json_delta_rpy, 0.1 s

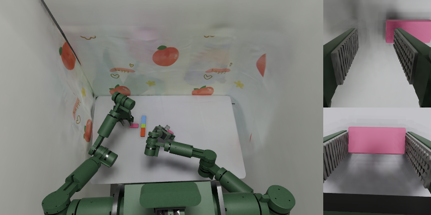R 454 -36 16, 33 -26 -91, -63 -78 0, 61. L 514 248 46, -7 0 -100, -4 -100 0, 40. Camera 41 21 1271, 43 -1 -90, -3 -100 0

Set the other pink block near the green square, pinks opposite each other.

{"right": {"position": {"x": 0.2, "y": 0.1, "z": 5.5}, "rotation": {"roll": -0.1, "pitch": 0.0, "yaw": 0.2}, "grip": 0.68}, "left": {"grip": 0.50}}
